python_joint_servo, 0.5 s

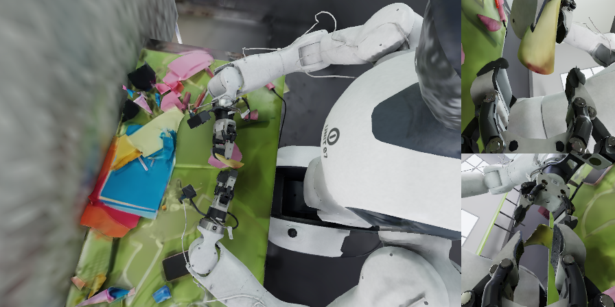R joints -57 -57 51 -87 20 -36 63, 352 7 179, -14 99 -3, 63 7 -77, 32. L joints 57 -52 -42 -79 -45 -32 -72, 324 50 158, -19 -98 4, -23 8 97, 62. Camera 304 177 869, 4 -26 -97, -99 -14 0
right.servo_j([-1.003, -0.990, 0.890, -1.523, 0.349, -0.624, 1.105])
right.gripper.move(0.032)
left.servo_j([0.995, -0.902, -0.724, -1.387, -0.781, -0.566, -1.252])
left.gripper.move(0.062)

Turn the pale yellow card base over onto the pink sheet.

right.servo_j([-0.828, -0.912, 0.837, -1.587, 0.262, -0.381, 1.276])
right.gripper.move(0.018)
left.servo_j([1.049, -0.702, -0.808, -1.593, -0.543, -0.638, -1.062])
left.gripper.move(0.081)
